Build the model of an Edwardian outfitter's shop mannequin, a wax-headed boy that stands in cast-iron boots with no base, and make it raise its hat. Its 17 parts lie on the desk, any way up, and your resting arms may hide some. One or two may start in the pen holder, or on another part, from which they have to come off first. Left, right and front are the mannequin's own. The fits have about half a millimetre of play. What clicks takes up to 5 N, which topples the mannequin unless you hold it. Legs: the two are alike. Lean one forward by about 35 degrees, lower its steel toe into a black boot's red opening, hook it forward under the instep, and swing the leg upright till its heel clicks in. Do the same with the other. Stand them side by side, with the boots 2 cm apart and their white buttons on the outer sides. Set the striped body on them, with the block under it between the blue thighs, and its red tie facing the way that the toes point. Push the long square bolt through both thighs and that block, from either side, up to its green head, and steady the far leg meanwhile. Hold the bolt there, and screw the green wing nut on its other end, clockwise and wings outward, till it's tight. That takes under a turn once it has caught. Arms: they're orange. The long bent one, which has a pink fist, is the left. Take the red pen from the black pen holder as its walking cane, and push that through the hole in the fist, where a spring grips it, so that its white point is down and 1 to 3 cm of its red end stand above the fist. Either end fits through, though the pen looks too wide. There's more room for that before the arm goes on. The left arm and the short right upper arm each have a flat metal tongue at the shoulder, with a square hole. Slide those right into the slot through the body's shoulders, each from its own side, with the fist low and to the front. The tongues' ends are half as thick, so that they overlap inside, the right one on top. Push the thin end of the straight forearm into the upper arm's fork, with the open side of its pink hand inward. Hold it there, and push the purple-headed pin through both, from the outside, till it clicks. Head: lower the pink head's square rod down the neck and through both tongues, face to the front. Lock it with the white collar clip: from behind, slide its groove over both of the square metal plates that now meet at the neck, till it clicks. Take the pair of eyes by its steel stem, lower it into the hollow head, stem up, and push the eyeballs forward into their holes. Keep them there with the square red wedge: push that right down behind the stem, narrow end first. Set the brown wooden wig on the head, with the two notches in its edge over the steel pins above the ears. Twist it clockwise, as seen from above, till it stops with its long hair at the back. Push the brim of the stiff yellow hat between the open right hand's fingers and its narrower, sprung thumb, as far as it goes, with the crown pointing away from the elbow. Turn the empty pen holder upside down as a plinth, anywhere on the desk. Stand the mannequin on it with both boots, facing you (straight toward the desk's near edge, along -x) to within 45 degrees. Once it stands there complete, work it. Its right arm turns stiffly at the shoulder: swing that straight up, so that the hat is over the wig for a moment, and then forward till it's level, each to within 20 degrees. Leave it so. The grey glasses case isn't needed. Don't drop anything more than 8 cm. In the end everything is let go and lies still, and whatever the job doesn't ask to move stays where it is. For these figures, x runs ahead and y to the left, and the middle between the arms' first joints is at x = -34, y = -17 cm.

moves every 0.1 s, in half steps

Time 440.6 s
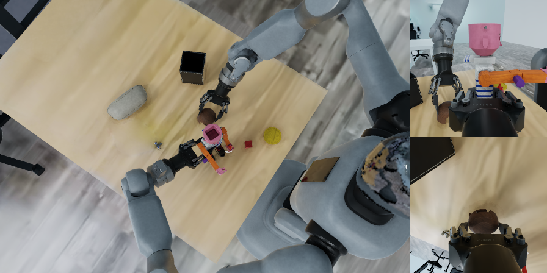C578 R500833340461577449592526469067e587705388 L509801312579527555558499418037e480741197

R499510498
R499514498
R499512498
R500506500
